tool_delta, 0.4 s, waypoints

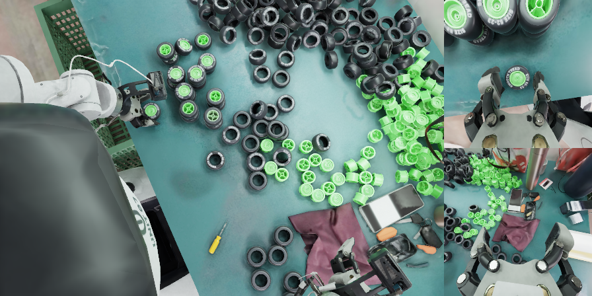R 299 794 -81, 69 58 44, 55 -1 -83, 120. L -194 1009 305, 48 87 13, 26 0 -97, 64. Camera 1029, 0 98 20, 100 0 0

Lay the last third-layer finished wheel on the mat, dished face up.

L522497477500500500501
